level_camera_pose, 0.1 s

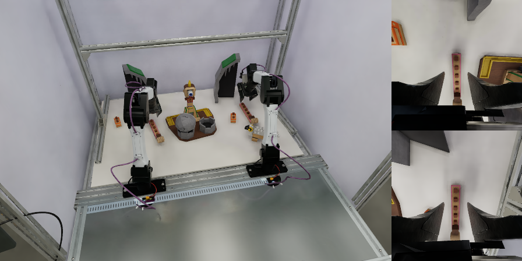R 311 925 1263, -13 86 50, 97 0 26, 59. L -266 917 1095, -22 85 47, 92 2 39, 60. Camera 999, 0 69 73, 100 0 0
R578731566487586550597500526059 L434729524478585547592502539060

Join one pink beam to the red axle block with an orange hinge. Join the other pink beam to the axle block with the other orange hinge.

R577732567487586550597501525060 L432733525478587545592502540059
